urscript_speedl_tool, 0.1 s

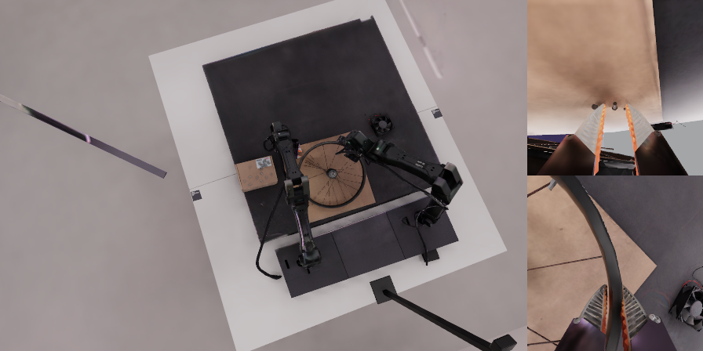R 385 1198 362, -14 92 38, 51 -26 82, 14. L 169 1285 355, 59 81 -1, 16 -11 98, 22. Camera 1303, 0 98 19, 100 0 0

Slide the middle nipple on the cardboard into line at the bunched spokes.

speedl(in_tool([0.000, 0.000, 0.000, 0.00, 0.00, 0.00]), a=5) # right
rq_move(228) # right
speedl(in_tool([-0.017, 0.009, -0.031, -0.05, 0.04, 0.05]), a=5) # left
rq_move(190) # left
